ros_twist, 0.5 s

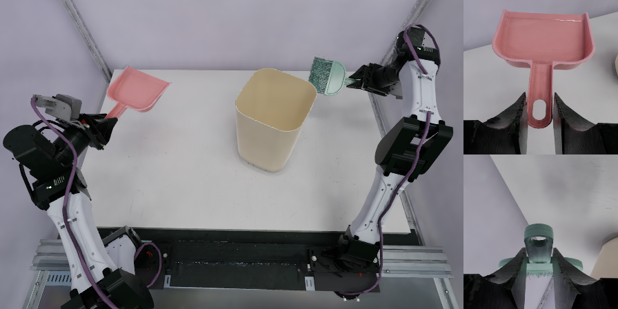R 530 -375 193, 50 13 -86, -85 26 -46, 24. L 285 339 308, 93 -37 -3, -37 -93 -3, 27. Camera -122 13 835, 50 2 -87, 2 -100 -1

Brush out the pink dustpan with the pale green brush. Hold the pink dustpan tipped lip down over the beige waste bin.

right_twist: {linear: {x: 0.001, y: 0.027, z: 0.104}, angular: {x: -0.15, y: -0.43, z: 0.25}}
right_gripper: {position: 0.000}
left_twist: {linear: {x: -0.012, y: -0.088, z: 0.158}, angular: {x: 0.16, y: 0.00, z: -0.38}}
left_gripper: {position: 0.000}
